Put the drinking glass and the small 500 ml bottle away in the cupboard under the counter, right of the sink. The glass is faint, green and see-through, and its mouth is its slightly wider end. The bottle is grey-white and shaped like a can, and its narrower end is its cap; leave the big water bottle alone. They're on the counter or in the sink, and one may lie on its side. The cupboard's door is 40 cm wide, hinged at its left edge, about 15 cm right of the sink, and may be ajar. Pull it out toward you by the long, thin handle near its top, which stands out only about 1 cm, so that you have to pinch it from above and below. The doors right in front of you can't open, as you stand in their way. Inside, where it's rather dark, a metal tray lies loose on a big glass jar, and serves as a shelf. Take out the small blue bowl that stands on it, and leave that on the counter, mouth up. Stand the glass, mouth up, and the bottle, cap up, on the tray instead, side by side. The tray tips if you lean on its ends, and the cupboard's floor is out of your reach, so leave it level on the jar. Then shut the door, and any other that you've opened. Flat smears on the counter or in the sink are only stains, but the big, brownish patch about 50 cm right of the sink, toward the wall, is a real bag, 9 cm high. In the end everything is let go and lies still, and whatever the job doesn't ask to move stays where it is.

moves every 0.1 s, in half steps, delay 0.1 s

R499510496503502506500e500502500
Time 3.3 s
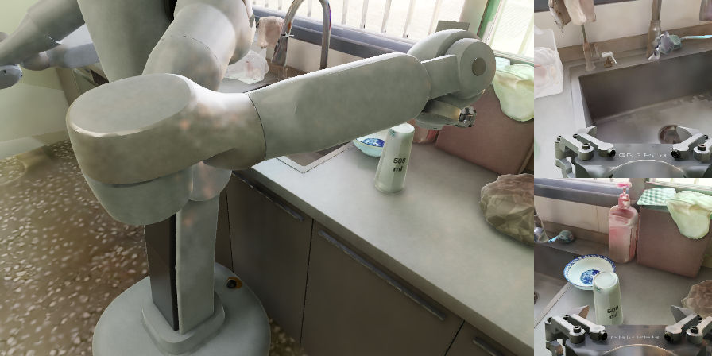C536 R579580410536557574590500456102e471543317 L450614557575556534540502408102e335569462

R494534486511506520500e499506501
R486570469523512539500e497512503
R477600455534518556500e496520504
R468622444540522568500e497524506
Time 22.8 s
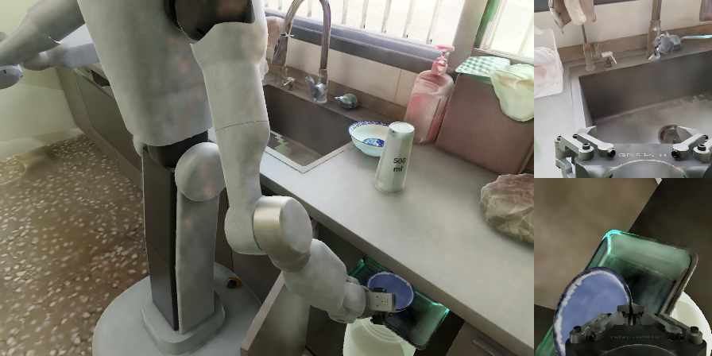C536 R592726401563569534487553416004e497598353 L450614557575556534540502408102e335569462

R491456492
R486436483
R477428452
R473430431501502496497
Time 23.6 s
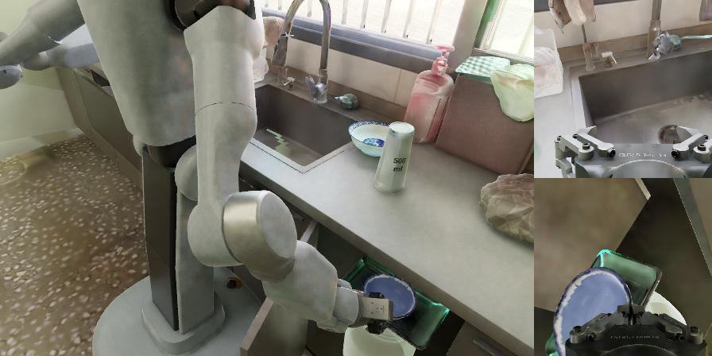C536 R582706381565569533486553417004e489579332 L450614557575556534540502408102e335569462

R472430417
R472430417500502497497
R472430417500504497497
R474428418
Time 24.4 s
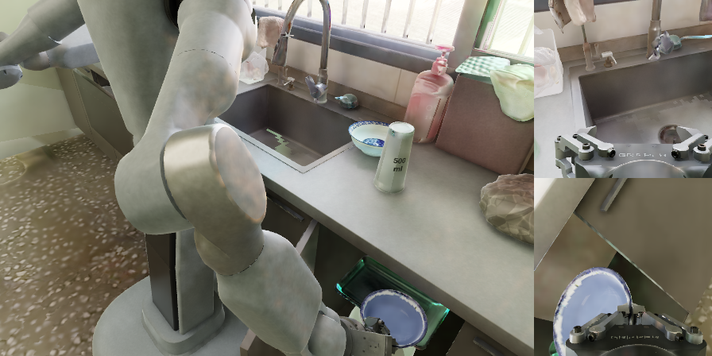C536 R568678346568567531483555418004e478546318 L450614557575556534540502408102e335569462

R477422421500504497497
R475422422501504496497
R478420422501504496497
R481418422501506496497
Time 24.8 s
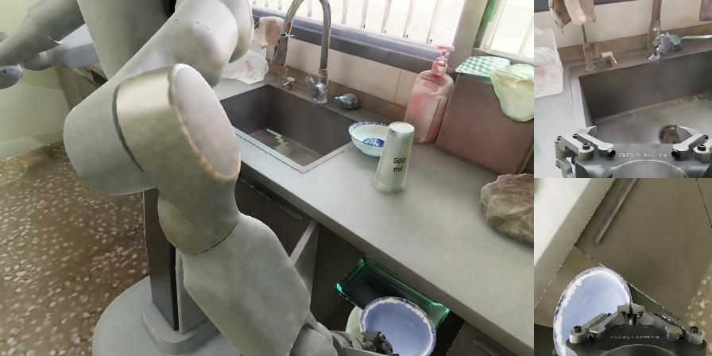C536 R564665332570565530482556419004e473534316 L450614557575556534540502408102e335569462

R484414428501506496497
R485410432501506496497e442450510
R494402441501508496497e431454516
R501394445501510493497
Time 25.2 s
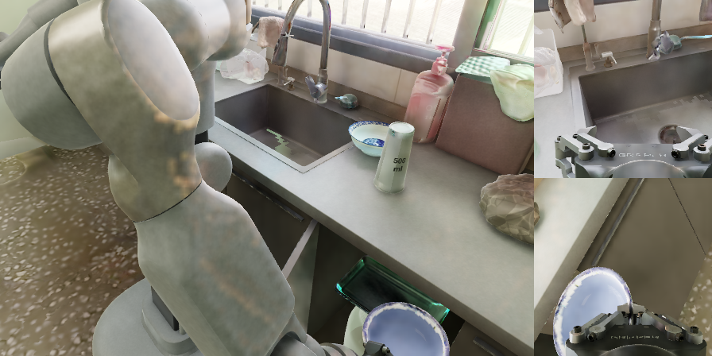C536 R559647317572564526478557421004e463522318 L450614557575556534540502408102e335569462

R520390480503510491497
R533392507503510491497e434464525
R527432521503504494497e448490519
R518468510503502494497
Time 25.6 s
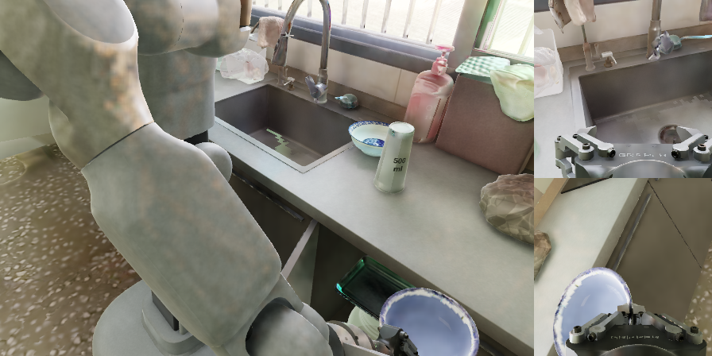C536 R562629314576561522475559423004e454514321 L450614557575556534540502408102e335569462

R509492503
R507494501
R507494501
R506494500
R504496501
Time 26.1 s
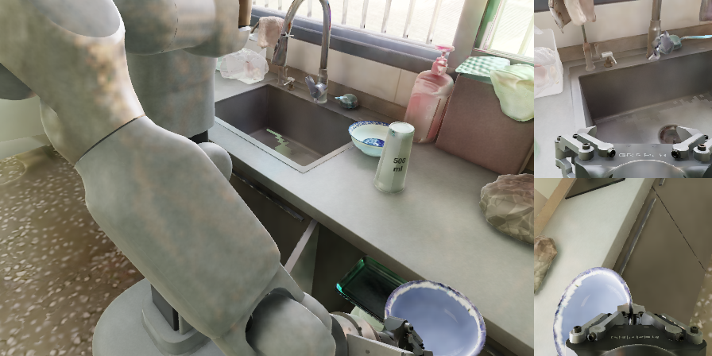C536 R563628315576561523475560424004e452515322 L450614557575556534540502408102e335569462

R504496501
hold
hold
hold
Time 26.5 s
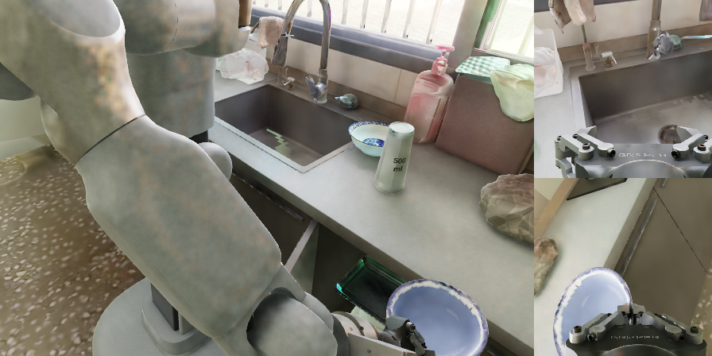C536 R563628315576560523475560424004e453515321 L450614557575556534540502408102e335569462

hold
R523504517499496501497e517502494
R584514560496488504497e563512478
R652522628496478507497e620524467
R687520695497470509497e661534468
R674514728496466510497e671534483
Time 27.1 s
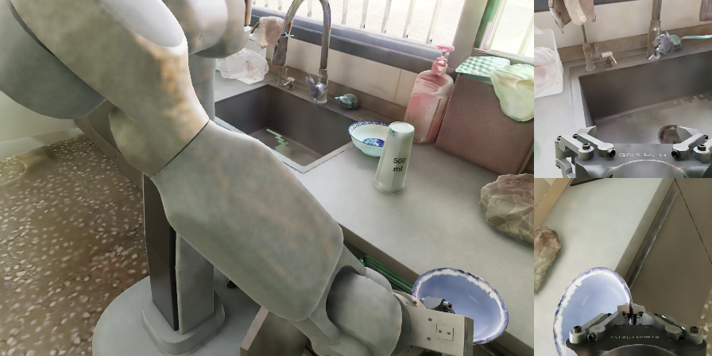C536 R583632330571565527479556420004e467517318 L450614557575556534540502408102e335569462

R632506714497468509497e650528499
R576500651497478506497e599518505
R527500563497490503497e540508503
R503502508
